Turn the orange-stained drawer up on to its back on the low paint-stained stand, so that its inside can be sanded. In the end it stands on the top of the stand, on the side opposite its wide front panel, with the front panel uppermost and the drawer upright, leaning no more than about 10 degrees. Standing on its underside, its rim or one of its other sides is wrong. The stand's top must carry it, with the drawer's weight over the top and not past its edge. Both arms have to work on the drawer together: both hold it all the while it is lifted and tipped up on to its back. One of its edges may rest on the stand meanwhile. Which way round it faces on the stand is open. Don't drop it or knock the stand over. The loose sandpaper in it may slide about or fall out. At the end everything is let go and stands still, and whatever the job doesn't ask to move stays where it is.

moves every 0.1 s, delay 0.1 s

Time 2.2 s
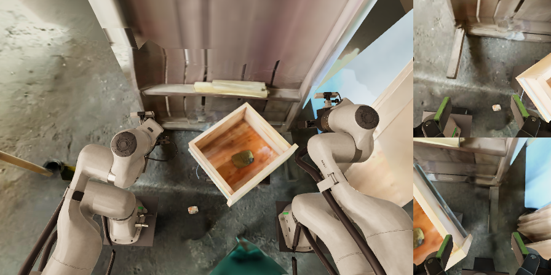C565 R607724370497591542600499508091e612672222 L442725351498591542600498509091e389692219

R480506499497494500500 L546503475495493499500e513488504
R483506499497494500500 L539502479496494499500e513488504
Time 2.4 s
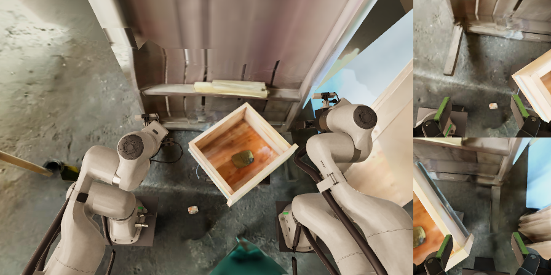C565 R606724370496591541599499510091e613671223 L447725349497591542599498512091e390692219

R483506499497493500500 L540503479496494499500
R482506499497492500500 L540503479495493499500
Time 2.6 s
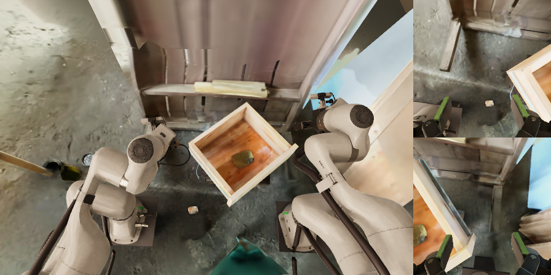C565 R603725369496592540599499513091e614671223 L453726345497591541599497514091e391691219

R481506499496491499500 L545504477495492499500
R484504499497493499500 L537503482495493499500
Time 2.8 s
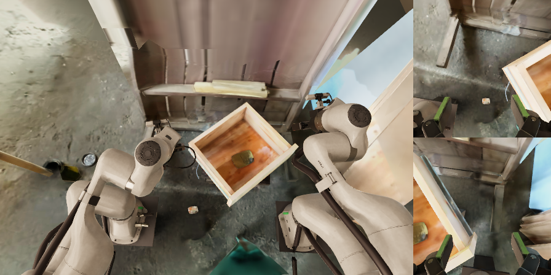C565 R602726369495592539599499516091e615670224 L458727342496592539598497517091e392690220

R483504499497492499500 L539503482495492499500
R483504499496491499500 L540504481494491499500
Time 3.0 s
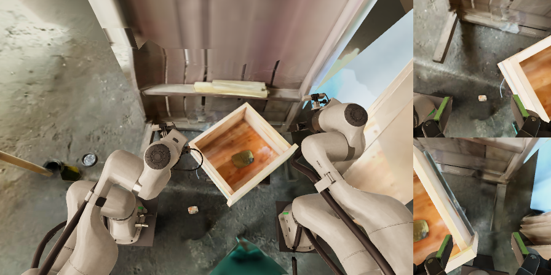C565 R600728369495593537598498519091e616669225 L463728339495592538598497520091e394689220

R481504499496489499500 L545505478494490499500
R484502500496491500500 L538503482495491499500
